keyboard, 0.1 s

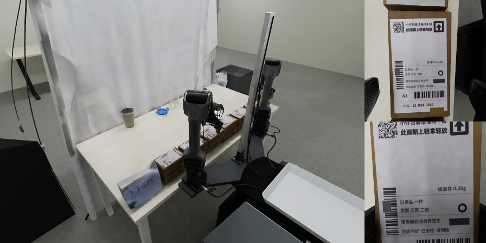R 615 681 1361, 17 97 16, 68 0 -73, 83. L 162 657 909, 20 96 18, 70 -1 -72, 98. Camera 815, 0 56 83, 100 0 0

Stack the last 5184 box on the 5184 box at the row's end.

R> x13 L> z2
